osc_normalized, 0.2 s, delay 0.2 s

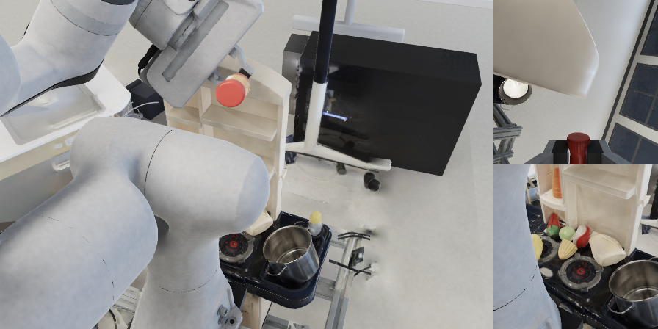R 193 -31 372, -1 -79 -61, 34 -57 75, 12. Camera -337 -205 732, 69 21 -70, 29 -96 0

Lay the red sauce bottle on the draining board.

[-0.020, 0.236, -0.248, 0.092, -0.119, -0.064, 0.86]
